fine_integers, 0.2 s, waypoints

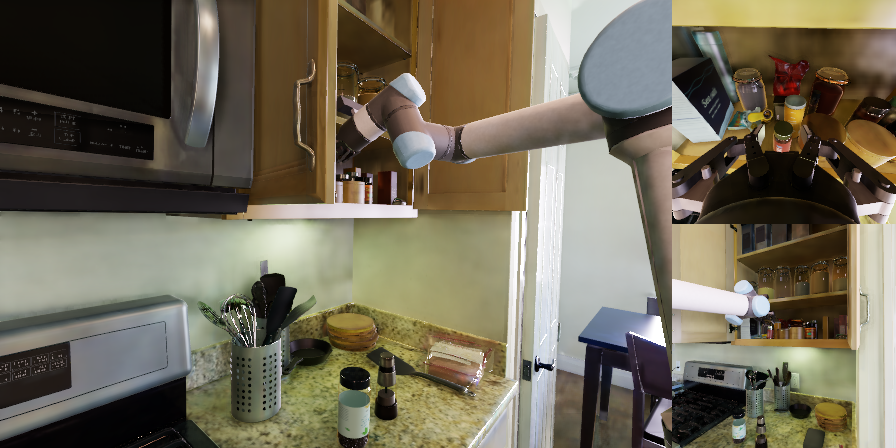R 759 -24 619, 88 6 -47, 7 -100 0, 58. Camera 135 583 494, 68 -73 -4, -73 -68 2
75874,-2392,61862,-26558,-910,-16042,5803

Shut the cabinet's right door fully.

74356,-2473,63259,-26567,-926,-15966,5795
